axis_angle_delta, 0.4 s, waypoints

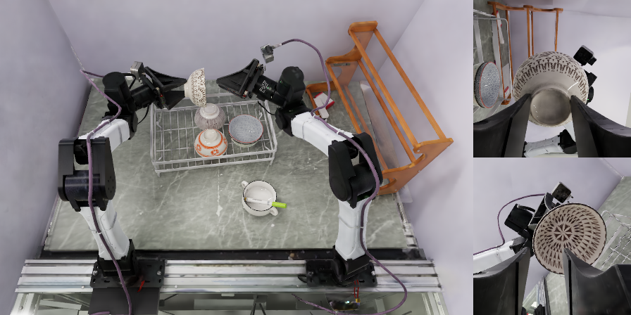R 465 44 315, 43 89 14, 56 -14 -82, 40. L 482 164 271, 61 -79 -1, 1 0 100, 48. Camera -181 36 967, 52 -4 -85, -1 -100 4

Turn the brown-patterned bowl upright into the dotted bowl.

right position: -0.1 0.0 0.4; rotation: 0.16 -0.89 -0.42 0.5; gripper: 4.0
left gripper: 0.2
